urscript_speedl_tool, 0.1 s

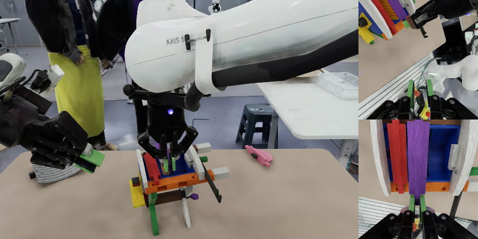R -29 354 496, 1 100 0, 97 -1 25, 10. L -153 261 378, 77 63 10, 63 -72 -31, 22. Camera 567, -1 44 90, 100 2 0

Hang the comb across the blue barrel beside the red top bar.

speedl(in_tool([-0.002, 0.002, 0.026, 0.00, 0.00, 0.00]), a=5) # right
rq_move(255) # right
speedl(in_tool([0.000, 0.000, 0.000, 0.00, 0.00, 0.00]), a=5) # left
rq_move(191) # left
